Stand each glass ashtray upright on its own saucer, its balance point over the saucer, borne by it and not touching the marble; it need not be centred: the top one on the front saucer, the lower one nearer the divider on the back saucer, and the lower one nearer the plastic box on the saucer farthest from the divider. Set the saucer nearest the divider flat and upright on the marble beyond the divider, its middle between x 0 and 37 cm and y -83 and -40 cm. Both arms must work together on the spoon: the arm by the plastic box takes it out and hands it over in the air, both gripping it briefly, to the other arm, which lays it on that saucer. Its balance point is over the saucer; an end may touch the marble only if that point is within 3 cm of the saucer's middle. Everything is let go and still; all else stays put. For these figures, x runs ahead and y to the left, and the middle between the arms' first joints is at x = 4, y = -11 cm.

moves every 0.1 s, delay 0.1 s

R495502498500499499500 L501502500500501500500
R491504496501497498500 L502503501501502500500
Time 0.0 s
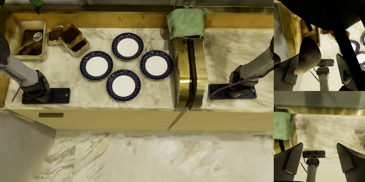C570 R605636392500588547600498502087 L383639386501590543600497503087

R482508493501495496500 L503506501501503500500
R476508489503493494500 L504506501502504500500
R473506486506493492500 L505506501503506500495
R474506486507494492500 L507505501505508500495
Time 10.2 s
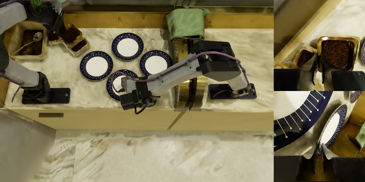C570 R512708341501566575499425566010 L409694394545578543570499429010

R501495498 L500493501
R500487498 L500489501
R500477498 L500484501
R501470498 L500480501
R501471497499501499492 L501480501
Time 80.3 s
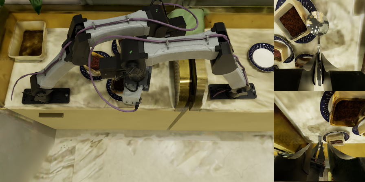C570 R496681333509598517401506516039 L500690360488592539596521480008

hold
L501498500
L501498500
L501498500
L502498500
L502497500
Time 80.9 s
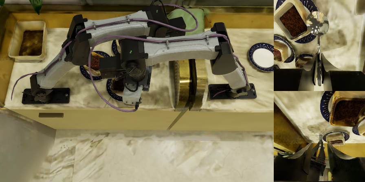C570 R496680333509598517401506516039 L499691360487592538595522480008

L503497500
L502497500
L502497500
L502497500
L502497500
L502497500
L502497500
R500504502 L502497500
R500509505 L502497500
R500515508 L502497500
R500518511500500501500 L502497500
R499515510 L501497500
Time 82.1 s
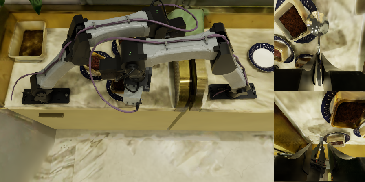C570 R497683333511598518401508515039 L499691360488592538595522480008

R497510512500500504500 L501497500
R496506512500500505500 L501497500
R496503512500501506500 L501497500
R496501512500501506500 L501497500
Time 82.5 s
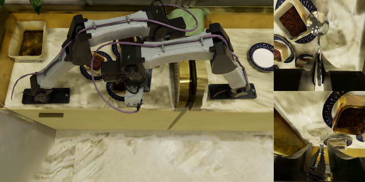C570 R498689334512598517401510514039 L499691360488592538596521480008

R496500512500501506500 L501498500
R497498511500501506500 L501498500
R498496511500501506500 L501498500
R498495510500501506500
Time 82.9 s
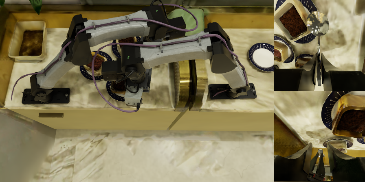C570 R497692335512598517401510514039 L499690360488592538596521480008

R498493509500501506500
R498491509500501506485
R498489508500501506485
R498489508500501506490
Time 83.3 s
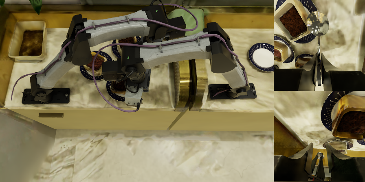C570 R497693336512598517401509514029 L499690360488592539596521480008

R499489508500501505500
R499489507500501505500
R499489506500501505500
R499493504500500503475
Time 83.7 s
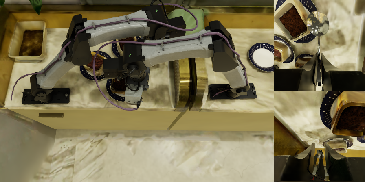C570 R497691337509598517401507514024 L500690360488592539596521480008

R499498501500500501475
R500502500500500500489
R500502500500500500490
R500502500501500500490
R499502500
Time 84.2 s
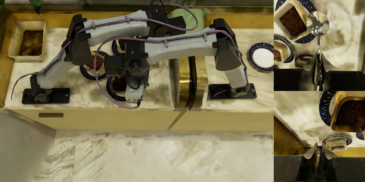C570 R497690338507598517401505514010 L500690360489592539596520480008

hold
hold
hold
hold
R499502500
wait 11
L500500499499501500531
L500500499499500500531
L499501499500500500524
R504502498498500498490 L499501501
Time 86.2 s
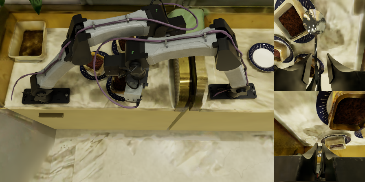C570 R496690339505598519401502515010 L500690360489592538596520480038

R505502498498500497490 L498501501
R505501498498500497490 L498501501
R505501497498500498490 L498501501
R505500497498500498490 L498492501500500498500
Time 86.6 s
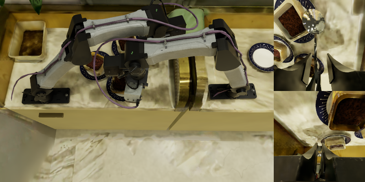C570 R496690339505598519401503515010 L500690360489592538596519480038

R505499497 L499484502500500495500
R505499497 L498475503501500491500
R504499498 L497470505501500488500
R502499499 L491474506498502488500
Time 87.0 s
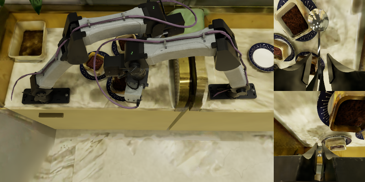C570 R496690338507598518401504515010 L499685359493592538597516480038

R501498500 L488481509496503489500
R503487501502501503490 L484490511495503491500
R505477502506501505490 L485496511495504492500
R511464505510502509490 L485498509494505492500
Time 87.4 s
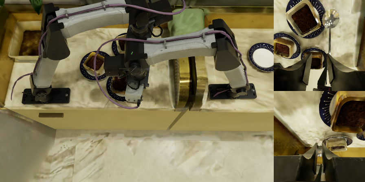C570 R497691338508598518401505515010 L491678361500594535598508479038

R515449509513504513490 L485497509494505492500
R512450509513504514490 L490496508496505492500
R517455513511509512490 L488495508496505492500
R526465517509513508490 L485495508495506491500
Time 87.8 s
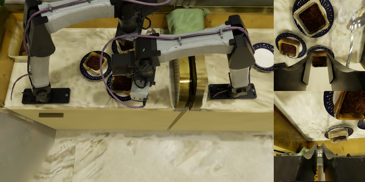C570 R502681339501597525401497516010 L484676363505595529597502477038

R529472517507514505490 L484496508495505492500
R534475520506516505490 L483495510495505491500
R537477522505518505490 L483495509495506491500
R543480526504520504490 L481495508494507491500
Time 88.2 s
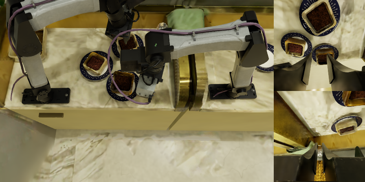C570 R510675341503596528404495526010 L475674365510596524597496476038

R531482521504516504490 L489496506496506492500
R531483520504516504490 L493497505496506493500
R534485520504516504490 L495499504497506494500
R542485523503519503490 L493500505496505494500
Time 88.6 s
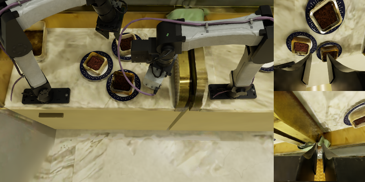C570 R521673346508596528409496540010 L469672367515597519596490474038

R533484519503515504490 L495500505497504494500
R532486517503515504490 L497499506498504494500
R536489517503516503490 L499499504498504495500
R543490520502518502490 L498500504498504495500
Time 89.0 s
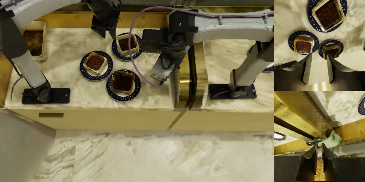C570 R532671350511596527415495553010 L465671368518597516595487472038

R533490516502514503490 L499501504499503496500
R532491514502516504490 L499501504499503496500
R535494514501519504490 L500500504499503496500
R532495514501518504490 L501500504499502496500
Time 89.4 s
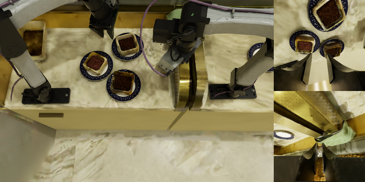C570 R543670355515596525424495565010 L463671368520597514595485471038

R535495514500519505490 L500501504499502496500
R537496514500520505490 L501501503499502496500
R534498512500519505490 L501501503499502496500
R535498513500520505490 L503501503499502497500
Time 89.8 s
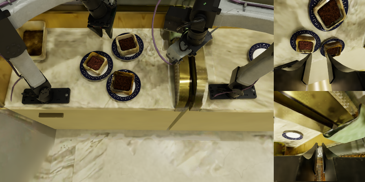C570 R555670360518596521439495579010 L462670368521597513594484471038

R536500513500520505490 L503502503500502497500
R528499510500516504490 L504502503500502497500
R528500510501515504490 L504502503500502497500
R529501511500516505490 L504501503500501497500
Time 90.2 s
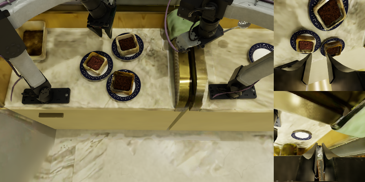C570 R566670363520597515455496589010 L462670368522597513594483470038

R536504513500519505490 L504501503
R535504514501519505490 L503501502
R532506513501517505490 L502500501
R530508515502516506490
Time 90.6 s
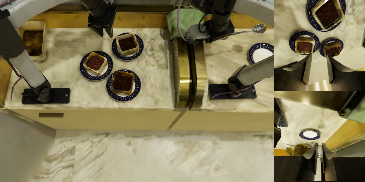C570 R579672366522597507477499597010 L463670369524596513593481470038

R529509516503515506490
R528510516504515506490
R527511516504515506490
R528512516504515505490
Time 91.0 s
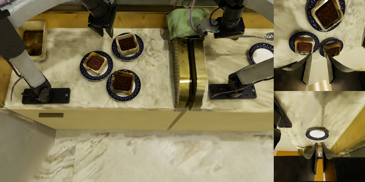C570 R591676367521598499498502600010 L463670369524596513593480470038

R529513517504515505490
R529515517504515504490
R529518518504516504490
R528521518503518503490
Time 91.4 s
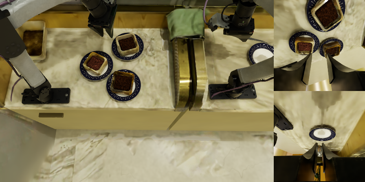C570 R602680369518598494520503598010 L463670369524596513593480470038

R526527519503514501490
R525533519503510498490
R517526517504505498490
R511528517505502496490
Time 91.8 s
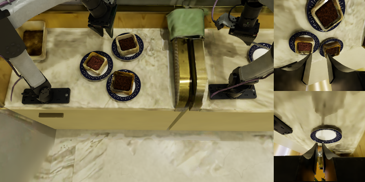C570 R610689370515598487536507593010 L463670369524596513593480470038

R507528518506500494490
R507530516504499492490
R507526516505500493490
R505521517507500494490
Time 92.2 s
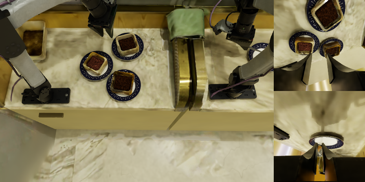C570 R611698370517597484537509593010 L463670369524596513593480470038

R504516515507500495490
R504514514507501495490
R504511513506501495490
R504507511506501495490
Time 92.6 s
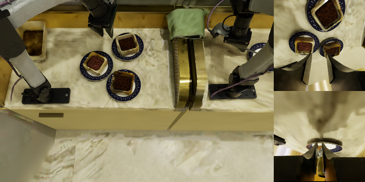C570 R612704371519597485536507593010 L463670369524596513593480470038

R504506510505501496490
R504507509505501496490
R504509509505501496490
R504509508504501496490
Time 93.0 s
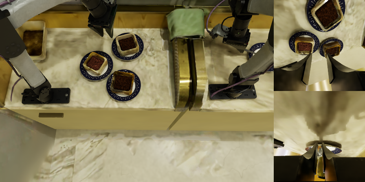C570 R612706372519597486536506593010 L463670369524596513593480470038

R504506509505501496490
R504503509505501496490
R503502509505501497490
R503501509504501497490
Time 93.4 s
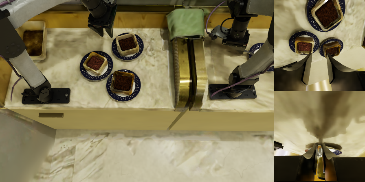C570 R612708372520597486536506593010 L463670369524596513593480470038

R502501508504501497490
R502501507504501497490
R501500506503501498490
R501500503
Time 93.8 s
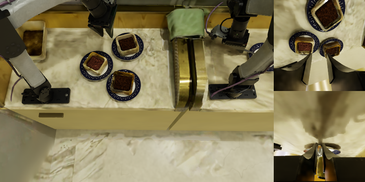C570 R613708373522597489537503593010 L463670369524596513593480470038

hold
hold
hold
hold
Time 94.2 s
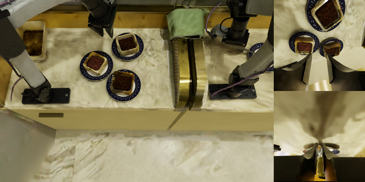C570 R613708374523597490537501593010 L463670369524596513593480470038

R500500500500499500522
R500500500500500500522
R500500500500500500519
hold
hold
